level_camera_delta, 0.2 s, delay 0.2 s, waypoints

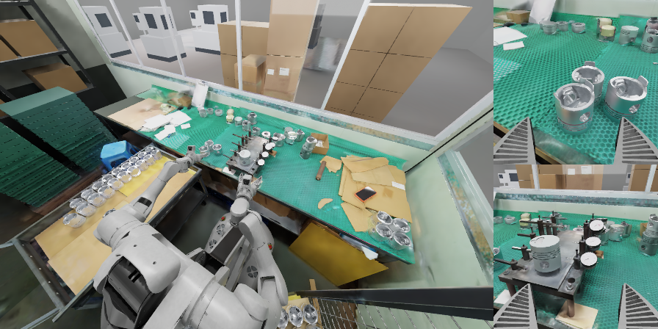R 26 743 538, 19 41 89, 98 0 -21, 113. L -393 872 868, 2 55 84, 100 0 -3, 112. Camera 1157, 0 76 65, 100 0 0

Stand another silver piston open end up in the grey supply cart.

R500500500500500500501 L500509514500500500496
